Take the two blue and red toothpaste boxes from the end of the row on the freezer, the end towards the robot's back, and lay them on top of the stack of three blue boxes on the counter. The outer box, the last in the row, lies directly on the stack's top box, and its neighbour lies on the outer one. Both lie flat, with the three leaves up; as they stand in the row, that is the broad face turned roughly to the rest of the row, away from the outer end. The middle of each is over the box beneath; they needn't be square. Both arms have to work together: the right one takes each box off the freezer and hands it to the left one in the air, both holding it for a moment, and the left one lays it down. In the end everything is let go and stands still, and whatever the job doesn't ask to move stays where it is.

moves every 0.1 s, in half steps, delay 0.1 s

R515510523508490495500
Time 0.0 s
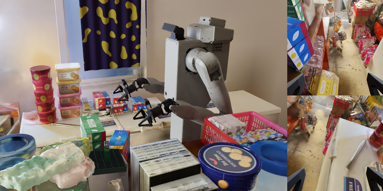C521 R448686731413540471458470585089e585703797 L489682614412535468466501594089e629707668

R531524548517480487500 L497498503
R528522546519484490500 L497498503
R530526545519484488500
R540528542519476484500
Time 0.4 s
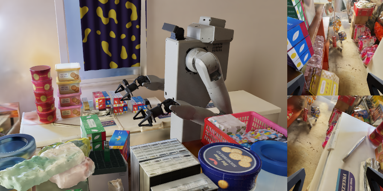C521 R452689738418547467448465578089e586696810 L489682614412535468466501594089e629707668

R528518545519484490500
R530526545519482490500
R540530542517476483500
R528520546519484490500
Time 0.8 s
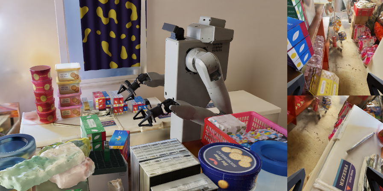C521 R458693745428557462435463567089e586687824 L489682614412535468466501594089e629707668

R531524543519484490500
R542528541516478485500
R531522543517482487500
R533528542519482488500e513454535
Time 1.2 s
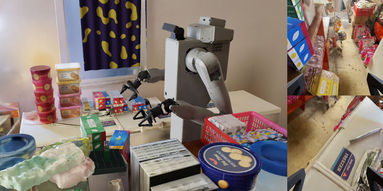C521 R464696755436567461426460554089e588674837 L489682614412535468466501594089e629707668

R538528546518478485500e518458526
R525520548514486490500
R532528546516486487500
R540532549519478484500e515464518
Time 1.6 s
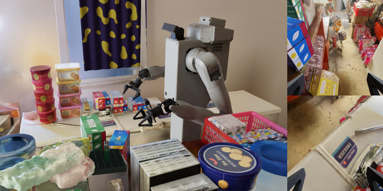C521 R470700763446575462417461540089e590665843 L489682614412535468466501594089e629707668

R526522544517484489500e519488501
R528526545515486488500
R537526550518480485500
R528520546517484489500e523502489
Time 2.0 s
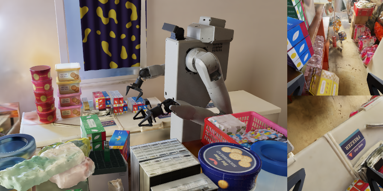C521 R476704771458583464410464523089e593661845 L489682614412535468466501594089e629707668

R528524545515486488500e527516478
R533524549516482487500
R522518544514488490500
R525520548515486488500e519512484
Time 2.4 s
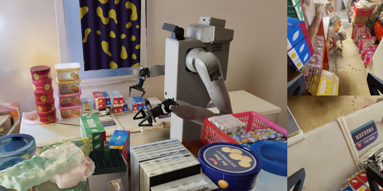C521 R482708780468590470405469508089e597661843 L489682614412535468466501594089e629707668

R536524552518480485500e522520474
R525520543512488490500
R520518544514488492500
R532522552518480485500e513508488
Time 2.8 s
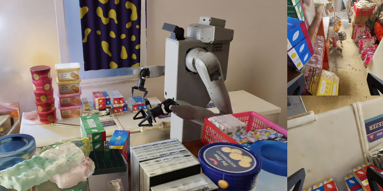C521 R487712789478595477403476494089e601662840 L489682614412535468466501594089e629707668

R528518545515484488500e515524476
R524520545512488490500
R526522552514484490500
R523516547514486490500e513514481
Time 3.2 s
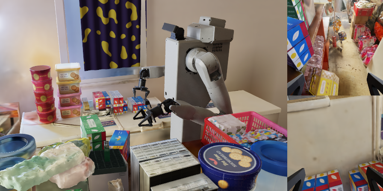C521 R493716797488598485403485480089e603664838 L489682614412535468466501594089e629707668

R522522551512490492500e519524473
R520524554509490493500
R517522551509492493500
R516522559509494493500e513520475
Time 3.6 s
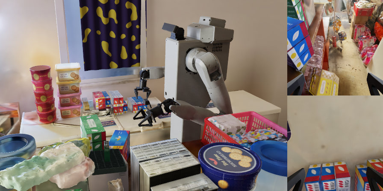C521 R497720807494600493405492470089e606665835 L489682614412535468466501594089e629707668

R514526565509492493500e514536462
R509526557506496496500
R509526557
R507524567503496497500e505528470
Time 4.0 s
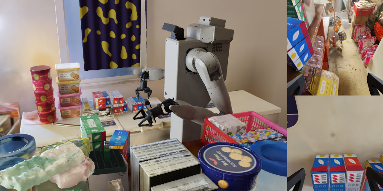C521 R499725818498600498406497465089e609668831 L489682614412535468466501594089e629707668

R509526569504498495500e504542459
R504520536
R498514523
R498510529e495524479
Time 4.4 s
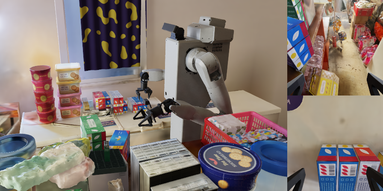C521 R501729829500600500407500464089e609673826 L489682614412535468466501594089e629707668

R499512536e495530473
R499514527
R499512519
R500508517
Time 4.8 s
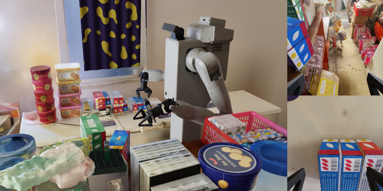C521 R500731835500600500407500463089e609676823 L489682614412535468466501594089e629707668

R500506517e495516485
R500504517e494520483
R499506515
R500508513
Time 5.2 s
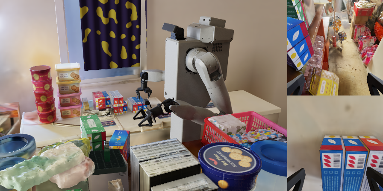C521 R500731838500600500407500463089e608678822 L489682614412535468466501594089e629707668

R501506509
R500502504
hold
hold
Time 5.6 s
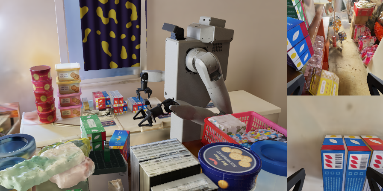C521 R501732839500600500407500463089e608678821 L489682614412535468466501594089e629707668

R516516485502502501473
R537530464502502501473
R543534458499504497485
R544540456496504499500e534520438
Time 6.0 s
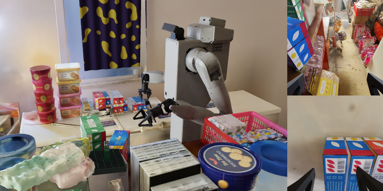C521 R504736836499600501407500464060e611679817 L489682614412535468466501594089e629707668

R540546468500504500500e530526430
R527534474
R513534483
R502534505e494522470
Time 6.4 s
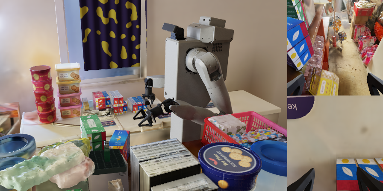C521 R511743830501600500406501466061e617682807 L489682614412535468466501594089e629707668

R507524522e493520472
R515514523
R517504523
R516500525
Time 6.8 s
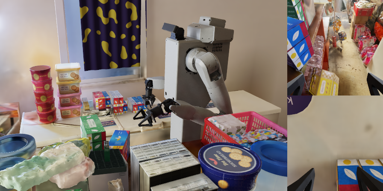C521 R511747833499600501406499465061e616685803 L489682614412535468466501594089e629707668

R516502519e503502492
R512502515e500506487
R512502515
R510502514
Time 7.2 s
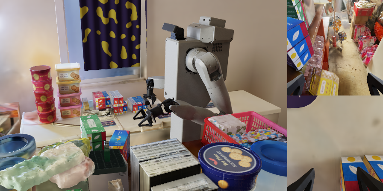C521 R513747836499600500406499465061e617684803 L489682614412535468466501594089e629707668

R513500517
R512500519
R511500517
R510502512
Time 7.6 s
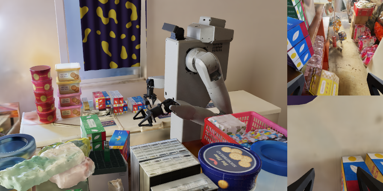C521 R514747838499600499406498465061e617684803 L489682614412535468466501594089e629707668

R507502509
R507500509
R507500509
R506500507
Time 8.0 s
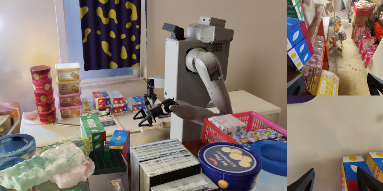C521 R514747839498600499406498465061e617684803 L489682614412535468466501594089e629707668

R503500503
hold
hold
R497502490500490500500
R493504478500480500500
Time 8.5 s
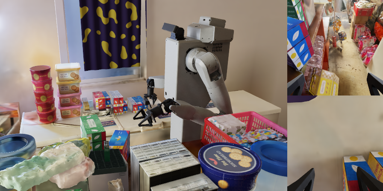C521 R515747839499600500406499465061e617684803 L489682614412535468466501594089e629707668

R470502472500486500500
R446500467497494501500
R441496498
R447494523498498506500
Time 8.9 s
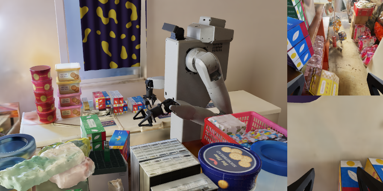C521 R512748837502600501409502458061e615684806 L489682614412535468466501594089e629707668

R464498553e467486556
R466496569e468480565
R475494555
R477494551
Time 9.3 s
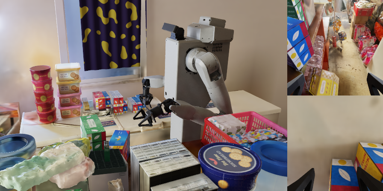C521 R505748845500600500409500458061e609683814 L489682614412535468466501594089e629707668

R477500540
R476502542
R481500534e481490529
R483498524e484488526
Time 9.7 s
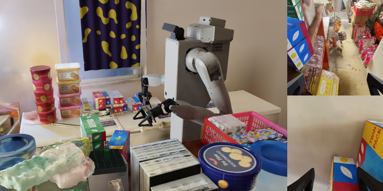C521 R502748854500600500409500458061e605682819 L489682614412535468466501594089e629707668

R482498519
R486500520
R487498519
R487498517
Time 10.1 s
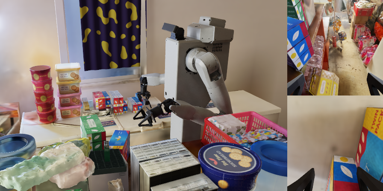C521 R500748858500600500409500458062e602681823 L489682614412535468466501594089e629707668

R489498513
R489498513
R489498513
R488498510
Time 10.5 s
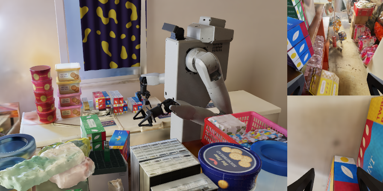C521 R499748862500600500409501458062e601680824 L489682614412535468466501594089e629707668

R490498505499500502460
R492498499499500502460
R494500498500500500460
R494502498500500500472
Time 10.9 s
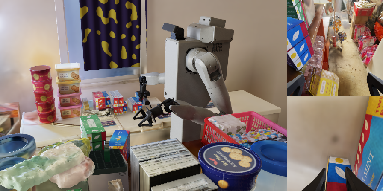C521 R499748863501600501409501458011e600680825 L489682614412535468466501594089e629707668

R493500495497500501489
R493498495
R495498496
R495500496
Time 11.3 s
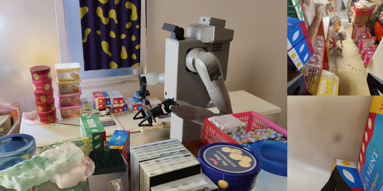C521 R499747863501600501409501458000e599680825 L489682614412535468466501594089e629707668

R496498499
R497498497
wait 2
R501468498500500500540
R501436496500500500540
R491430518502504501540
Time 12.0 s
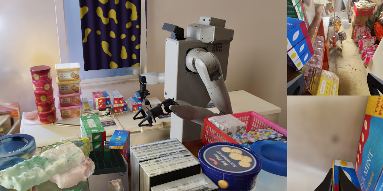C521 R498745862500600499409500458019e599680826 L489682614412535468466501594089e629707668

R488442545504510500540
R480472561503514499540e471478538
R476488566501516498529e462482539
R476494566501516496512
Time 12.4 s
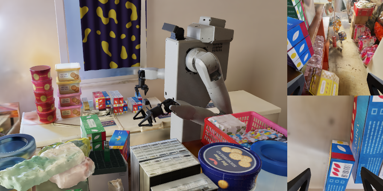C521 R494735869499600500406499465078e597676831 L489682614412535468466501594089e629707668

R485496541501510498500
R486496531503508499500
R489498530501508498500
R490500533501508498500
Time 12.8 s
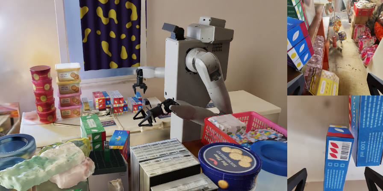C521 R491734877500600500404500472084e591675835 L489682614412535468466501594089e629707668

R489496530501506498500
R492496523502506501500
R496498518
R498500516501504498500e492492510
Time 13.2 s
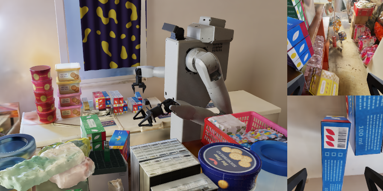C521 R488734882500600500403500476084e587674837 L489682614412535468466501594089e629707668

R498500518e491490512
R495498519501504498500
R497498514
R503502510
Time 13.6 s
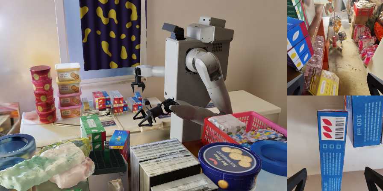C521 R487734885500600500402500478084e585674838 L489682614412535468466501594089e629707668

R503502503
hold
hold
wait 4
R505520510500504500488
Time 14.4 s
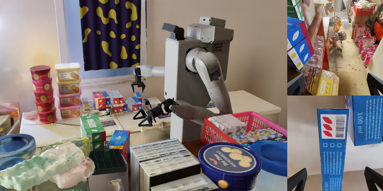C521 R487734886500600500402500479084e584674838 L489682614412535468466501594089e629707668

R506538519500506500488
R506538517501506498493
R505534508
R500528506
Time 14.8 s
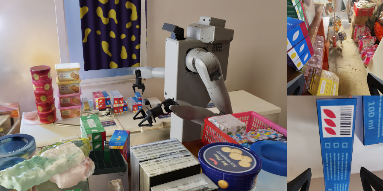C521 R488740889501600500402501482071e583675838 L489682614412535468466501594089e629707668

R499524504
R501518503
R500514500
R498514499
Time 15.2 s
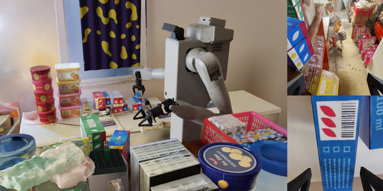C521 R488743890501600501401501483071e582676837 L489682614412535468466501594089e629707668

R499516497
R500516500
R500516500
R500512500
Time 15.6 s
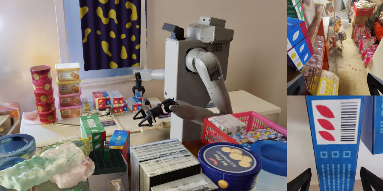C521 R488746890500600501401501483071e582676837 L489682614412535468466501594089e629707668

R501506498500500500460
R500502500499500502460
R500502500499500502460
R501502498500500500461
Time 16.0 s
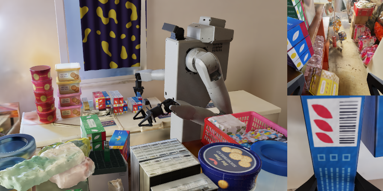C521 R488747890500600501401500483039e581677837 L489682614412535468466501594089e629707668

R501502498500500500463
R500500500500500500463
R500500500500500500463
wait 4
R509480480500496500490 L493506514508500503500
R517458459500492500490 L487512529514500507500
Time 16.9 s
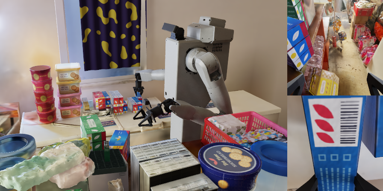C521 R488747889500600501402500482038e582677836 L489682614412535468466500594089e629707669

R524446447500490500490 L484514539520502509500
R519460473 L490514528515502506500e501498513
R516458474502494501490 L491516524513500505500e508498503
R518450464500494500490 L487516529515502506500
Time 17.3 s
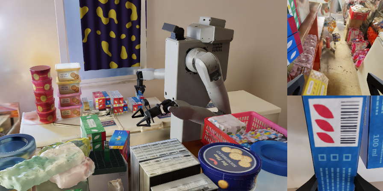C521 R492740881501600500403501477038e590675835 L486683620410533472467489594089e628707675

R516436451499490502490 L485520535519502507500
R517460470503494499490 L488514526513500505500
R517460470503494499490 L490514528513500505500e509498499
R517454459500492500490 L486516531517500506500e512498492
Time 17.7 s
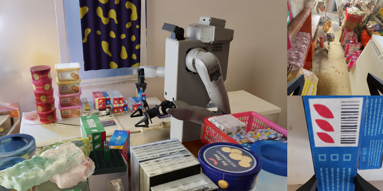C521 R494732873500600500404500473038e596673834 L484685625408531476468478592089e628706678

R515440448499490502490e533490491 L484520539519504507500
R511462470e520496492 L492516523511500504500
R506468466500494500490 L490514526513500505500
R504466448499490502490 L488516534518500509500e510498497
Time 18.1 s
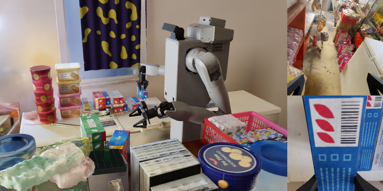C521 R497724865500600500405500468038e601672832 L481687630407530479470469590089e629706678

R504458437499488504490 L484520539521502508500e512498492
R498464435497488503490 L485524539517504506500
R496472437497488501490 L485520535517502506500
R491476433497486501490 L484520537521500508500
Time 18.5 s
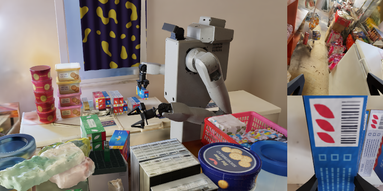C521 R497718854498600497408497461038e603671831 L478690638405526484474456586089e630705679

R484480428494486504490 L482518542523500508500e506498496
R481484429494486504490 L484518539520500509500e509500480
R479486428495486502490e491494512 L485520535516504508500
R486488452497490503490e493490512 L492516516509500503500
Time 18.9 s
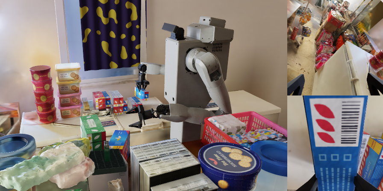C521 R495716840497600493412494453038e604671831 L475693647403522489478442578089e631705681

R481486453497488503490 L490512522511500504500e502502490
R481486446497488503490 L486512531516500508500e504502484
R477486430495486502490 L484520539519504507500
R481488448496490505490 L491518520511502504500
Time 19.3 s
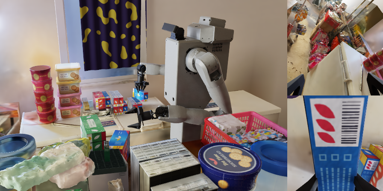C521 R492715829497599490416492447038e602671833 L473696651402519491481434572089e631705680

R486488480499494504490e490496509 L495506509e505504470
R486488474499494502490e487494512 L491506518508500503500e503504469
R488492474499494502490e488496510 L494506515e504506459
R482488455497490503490 L491512518509500503500
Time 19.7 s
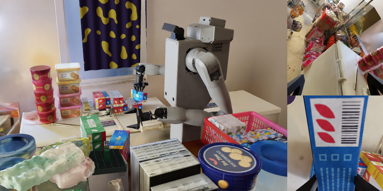C521 R490714822496599487418489444038e600672833 L471697655402517493482429568089e632705676

R488492468497492503490e487500506 L493504514507500505500e501504475
R481486454497490503490 L489512524511502504500
R483488466499492504490 L492508516507502505500
R481486448496490505490 L493506506
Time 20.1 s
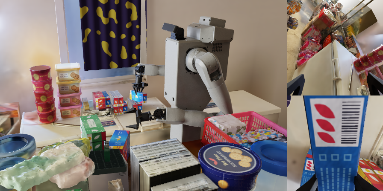C521 R488713815495599485421487440038e598672834 L470699659401515494485425564089e632705674

R479486437494488504490
R474486426494486504490e462496522
R476486449496488505490e470490523 Le501502485
R477484451496488505490 Le500502483
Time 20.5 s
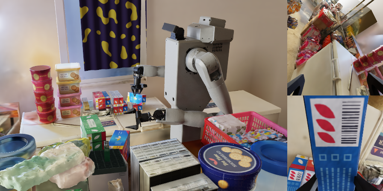C521 R485712803495598480426483435038e593673836 L469699659401514494485424563089e631706673

R478486443496488505490
R475486423493486506490
R478484445495490507490e463492520
R477482453496490505490e458486527
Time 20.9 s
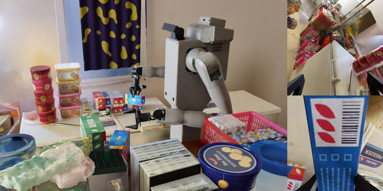C521 R481711791494597476432478430038e587674838 L469699659401514494486424563089e631706672

R478484445497486503490
R478488426494484504490
R480484444493490506490
R476480451495490507490e452486521
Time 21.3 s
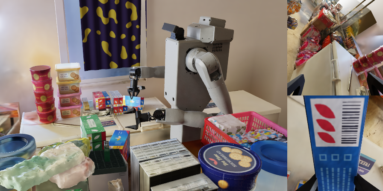C521 R478711780495596472438475426038e579673841 L469699658401514494485424563089e631706672

R477484442496488505490e439480527
R475484425494484504490
R478484449496490505490
R476482451495490507490
